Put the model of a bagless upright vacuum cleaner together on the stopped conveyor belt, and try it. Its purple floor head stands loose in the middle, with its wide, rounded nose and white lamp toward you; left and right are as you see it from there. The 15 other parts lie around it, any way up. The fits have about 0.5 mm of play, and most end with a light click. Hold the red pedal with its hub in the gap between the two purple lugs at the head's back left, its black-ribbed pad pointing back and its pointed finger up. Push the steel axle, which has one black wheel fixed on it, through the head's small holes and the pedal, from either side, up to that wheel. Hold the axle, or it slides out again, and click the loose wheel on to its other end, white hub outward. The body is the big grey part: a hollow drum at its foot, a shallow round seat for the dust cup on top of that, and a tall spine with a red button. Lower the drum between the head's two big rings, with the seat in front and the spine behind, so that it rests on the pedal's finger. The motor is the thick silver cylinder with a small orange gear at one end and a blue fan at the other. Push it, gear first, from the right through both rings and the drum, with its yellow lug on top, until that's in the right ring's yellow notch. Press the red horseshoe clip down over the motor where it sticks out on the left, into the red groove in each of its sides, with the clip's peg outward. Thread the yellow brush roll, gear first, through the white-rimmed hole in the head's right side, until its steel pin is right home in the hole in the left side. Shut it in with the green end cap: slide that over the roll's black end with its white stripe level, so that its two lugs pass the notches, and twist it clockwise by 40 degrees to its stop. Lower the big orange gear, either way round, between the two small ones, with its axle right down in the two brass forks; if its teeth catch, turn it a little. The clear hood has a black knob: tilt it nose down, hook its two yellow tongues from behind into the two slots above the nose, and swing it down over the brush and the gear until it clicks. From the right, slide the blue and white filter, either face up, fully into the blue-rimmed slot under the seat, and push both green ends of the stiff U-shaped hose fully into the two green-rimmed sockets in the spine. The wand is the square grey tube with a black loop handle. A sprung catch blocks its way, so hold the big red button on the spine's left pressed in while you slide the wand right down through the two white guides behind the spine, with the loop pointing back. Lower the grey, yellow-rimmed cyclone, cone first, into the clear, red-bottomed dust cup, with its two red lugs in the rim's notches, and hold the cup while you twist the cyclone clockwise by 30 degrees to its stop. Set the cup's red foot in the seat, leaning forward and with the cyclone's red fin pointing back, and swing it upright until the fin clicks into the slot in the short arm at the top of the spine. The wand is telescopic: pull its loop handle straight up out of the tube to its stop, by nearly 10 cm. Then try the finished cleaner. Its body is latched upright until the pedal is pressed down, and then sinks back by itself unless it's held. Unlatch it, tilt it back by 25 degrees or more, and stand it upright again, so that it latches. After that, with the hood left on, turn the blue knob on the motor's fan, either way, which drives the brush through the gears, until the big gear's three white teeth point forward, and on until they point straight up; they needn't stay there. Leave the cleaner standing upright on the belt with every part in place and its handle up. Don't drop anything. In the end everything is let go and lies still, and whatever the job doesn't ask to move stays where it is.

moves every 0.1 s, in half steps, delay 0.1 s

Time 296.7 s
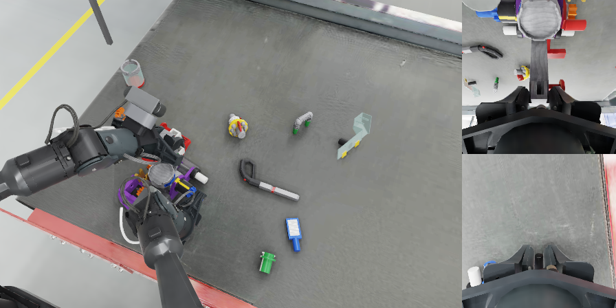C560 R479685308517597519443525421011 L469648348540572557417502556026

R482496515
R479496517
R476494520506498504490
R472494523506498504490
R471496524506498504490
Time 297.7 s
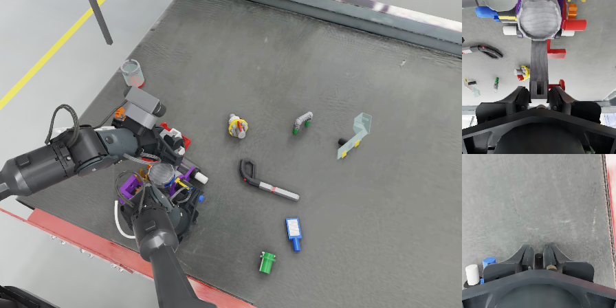C560 R478685310519597516444524420011 L469648348540572557417502556026

hold
hold
R494500502
R494500502
R497498499504500505490
R500494496507500506490
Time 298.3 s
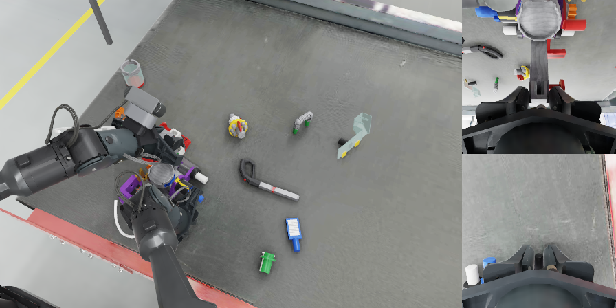C560 R478685310519597516445524420011 L469648348540572557417501556026

R499494496507500506490
R494492500507502506490
R491494504504502505490
R488494507
R485494510
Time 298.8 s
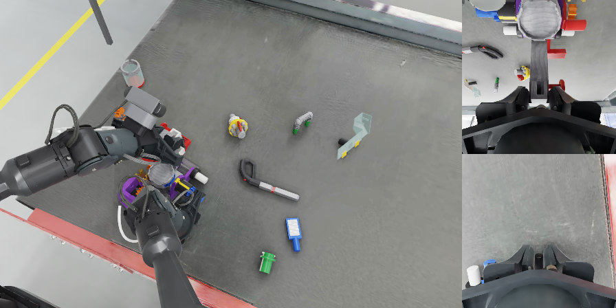C560 R478685309517597518444525421011 L469648348540572557417501556026

R481494512504500505490
R482494513504500505490
R482492515504500505490
R480492514504500505490
R479490512505500507490
R479492512505500507490
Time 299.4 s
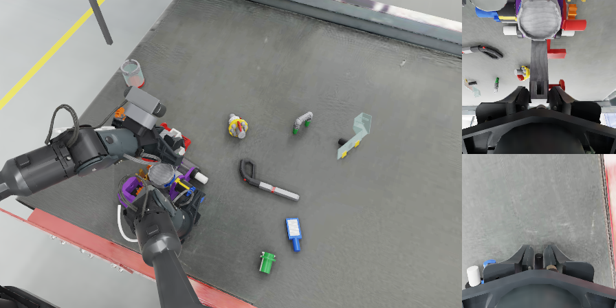C560 R478685309518597518444525421011 L469648348540572557417501556026

R476492511507500506490
R477494513507500506490
R478496515505500507490
R478494515504500505490
R478492515504500505490
R478492515504500505490
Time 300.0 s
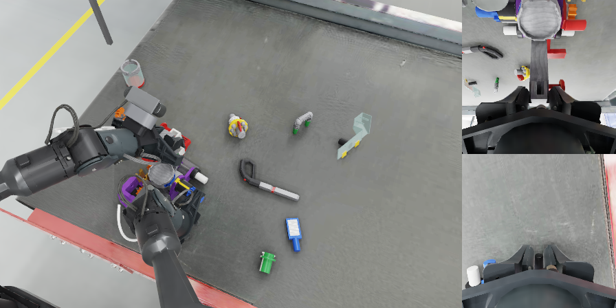C560 R478685309518597518444525421011 L469648348540572557417501556026

R478492515505500507490
R478492515507500506490
R478492515507500506490
R478492515507500506490
R483494511504500505490
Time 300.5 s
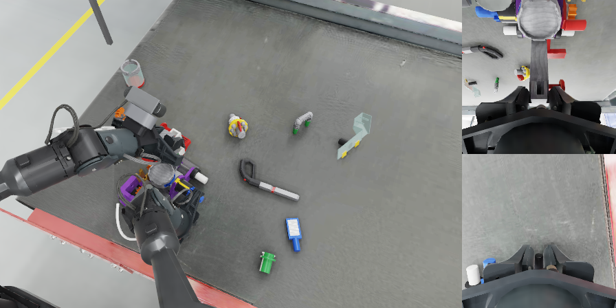C560 R477685310518597518444525421011 L469648348540572557417501556026

R486494508
R488494507
R491494504
R493494503
R494496502
R494496502
R495496504
R495496504
R494496502
R497496503
R497496503
R497496503
R497496503
R498498501
R499502498504498500490
R500502500505498502490
R500502500506498504490
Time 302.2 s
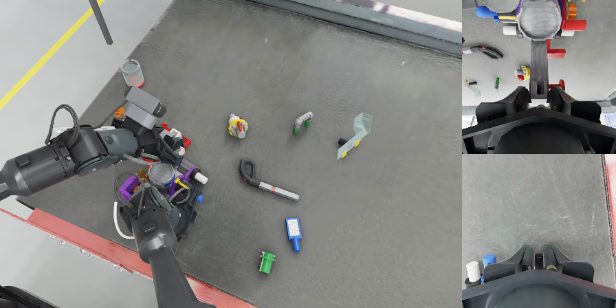C560 R476685310516597519443525422011 L469648348540572557417501556026

hold
R503502497
R505500496
R503500497
R499500498
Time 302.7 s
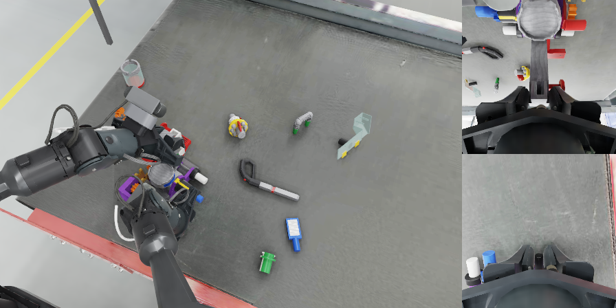C560 R475685311515597521444526421011 L469648348540572557417501556026

R498500501
R496498501
R494498502
R494498502
R494498502
R494498502
R494498502
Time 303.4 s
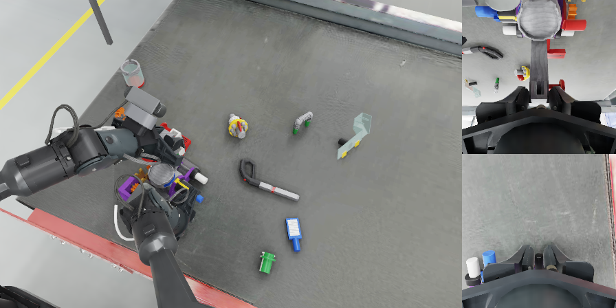C560 R475685311515597521444526422011 L469648348540572557417501556026

R494498502
R494498502
R494500502
R494500502
R497500503
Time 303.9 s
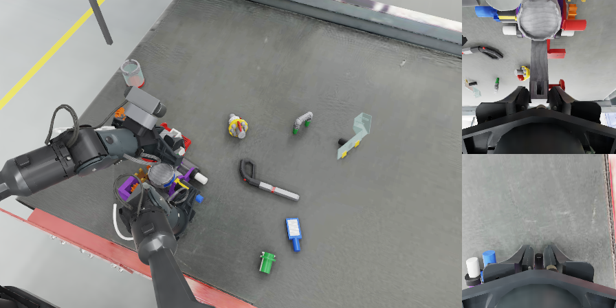C560 R475685311515597520444525421011 L469648348540572557417501556026

R497500503
R493500505
R491500505
R489500506
R488500509
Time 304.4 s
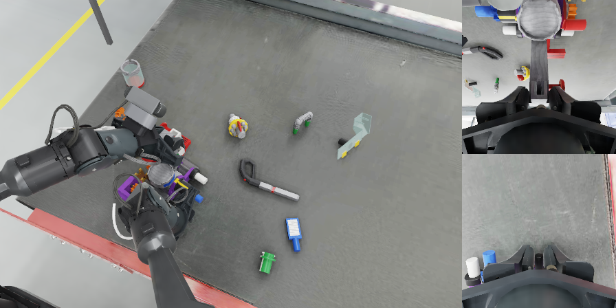C560 R475685311516597520444525421011 L469648348540572557417501556026

R486500509
R485500512503498503490
R483498513506498504490
R486498509506498504490
R488498509506500504490
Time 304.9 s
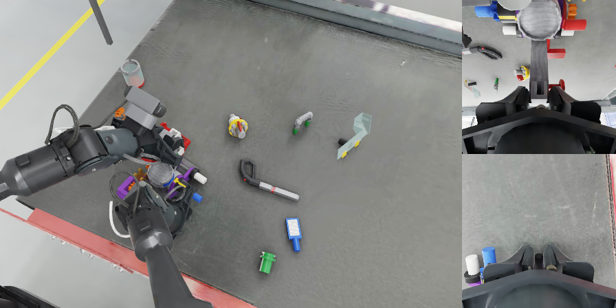C560 R474685312516597520444525421011 L469648348539572557417500556026

R485498510506498504490
R486498509506498504490
R486496509506498504490
R486498509506498504490
R486498509506498504490
R486496509506498504490
R486498509506498504490
R485498510506498504490
R486496509506498504490
R486498509504498505490
R486498509506498504490
R496500506503500501519
R505504502501500497519
R515508499498500494513
R536516493492504490500
R534516494494504489500
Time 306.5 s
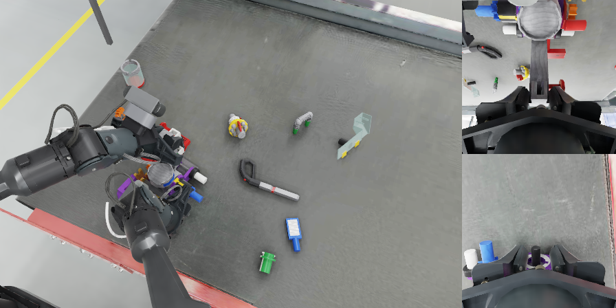C560 R472684312514597522444526421028 L469648348539572557417501555026

R534516494494504489500
R531506492494504489500
R530494489494504489500
R529486487494504489500
R529480487495504491500
R520472490496502495500
